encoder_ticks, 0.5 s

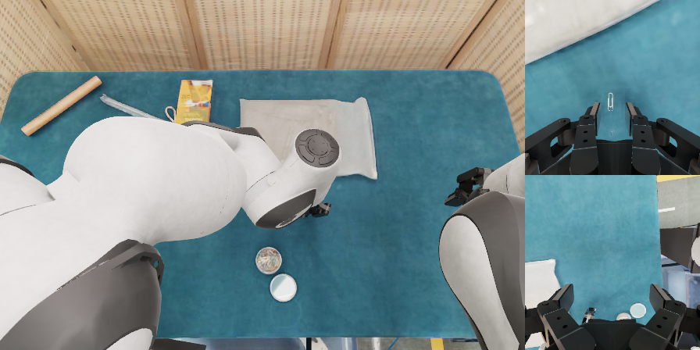R joints 1 -41 -1 -152 0 112 46, 334 -247 316, 2 1 -100, -100 1 -2, 85. L joints -6 19 -25 -138 18 154 -78, 416 -21 48, 0 1 -100, -23 -97 -1, 29. Camera 164 23 869, 37 6 -93, 15 -99 0
2060,1577,2040,315,2048,3324,2567,85,1979,2263,1767,483,2256,3796,1159,29

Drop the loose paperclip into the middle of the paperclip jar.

2060,1577,2040,315,2048,3324,2567,85,1974,2274,1777,480,2269,3809,1150,29
